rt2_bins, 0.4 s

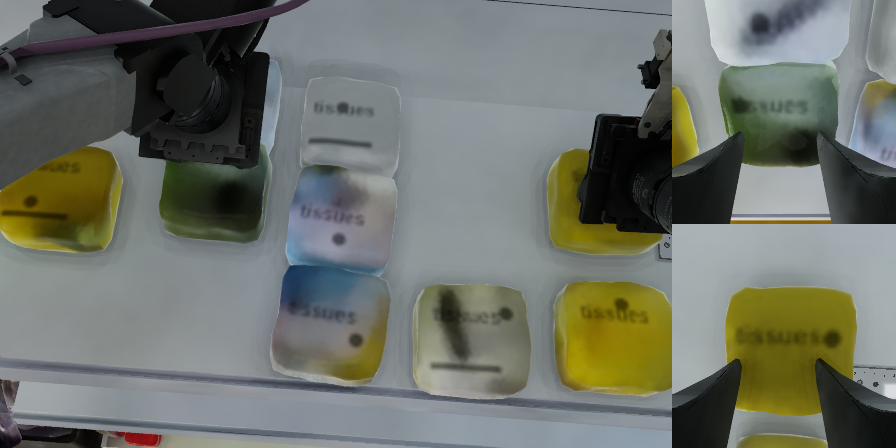R 331 -287 78, 68 -1 -73, -2 -100 0, 55. L 348 110 98, 41 -1 -91, -7 -100 -2, 55. Camera 18 9 705, 39 -3 -92, 2 -100 4

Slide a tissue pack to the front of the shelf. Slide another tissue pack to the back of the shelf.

0 128 128 140 128 128 129 93 128 127 128 127 129 128 93
